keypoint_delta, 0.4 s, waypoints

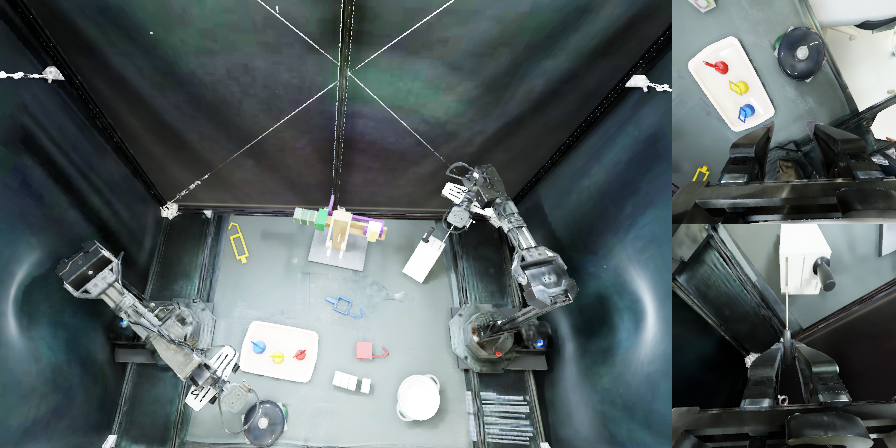R 414 1037 537, 1 100 -9, -84 5 54, 10. L -253 1082 61, 18 98 -12, -55 0 -84, 50. Camera 1227, 3 90 44, 100 -3 0

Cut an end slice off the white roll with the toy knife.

R497507490489500507506499496 L500500500497501498502501505
